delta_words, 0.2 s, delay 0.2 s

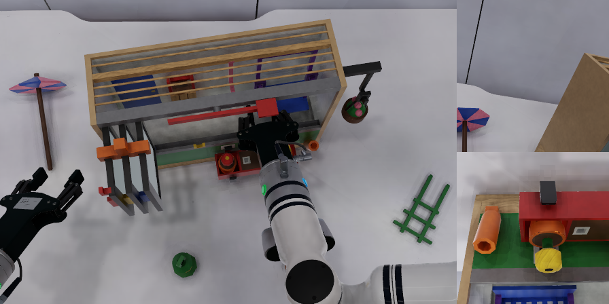R 46 738 291, -14 52 85, -98 3 -17, 26. L -236 678 171, 30 50 81, 93 -33 -14, 53. Camera 868, 0 96 30, 100 0 0

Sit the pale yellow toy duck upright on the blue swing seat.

R right 7 near 40 tipnear 11 ccw 3 tipright 10 open 6 L right 0 open 1
